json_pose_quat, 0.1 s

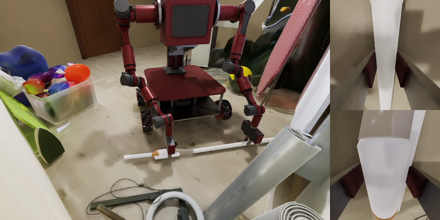R 461 -211 31, 0 0 -100, 100 -4 0, 56. L 504 357 29, 0 0 -100, 100 -4 0, 26. Base. Camera 1163 -403 873, -80 19 -56, 23 97 0
{"right": {"position": [0.461, -0.211, 0.031], "rotation": [0.001, 0.723, 0.691, 0.002], "gripper": 0.056}, "left": {"position": [0.504, 0.357, 0.029], "rotation": [0.001, 0.723, 0.691, 0.000], "gripper": 0.026}, "base": [0.000, 0.000, 0.000]}

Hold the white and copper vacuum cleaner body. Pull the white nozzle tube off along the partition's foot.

{"right": {"position": [0.461, -0.222, 0.032], "rotation": [0.000, 0.721, 0.693, 0.002], "gripper": 0.016}, "left": {"position": [0.501, 0.347, 0.031], "rotation": [0.001, 0.721, 0.693, 0.001], "gripper": 0.000}}
